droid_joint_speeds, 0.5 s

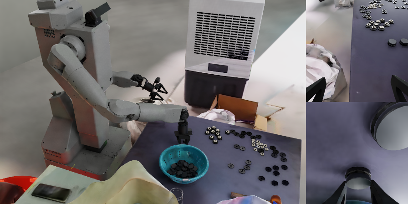R joints -60 -18 88 60 35 -27 77, 676 -82 26, 14 -31 -94, 92 38 1, 31. L joints -31 4 3 -125 3 26 1, 442 248 142, 92 -1 -38, -2 -100 -2, 89. Camera 977 -1451 1307, -28 78 -56, 94 34 0

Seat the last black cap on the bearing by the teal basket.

[0.00, 0.00, 0.01, 0.00, -0.01, 0.00, -0.01, 0.47, 0.00, 0.00, 0.00, 0.00, 0.00, 0.00, 0.00, 0.01]
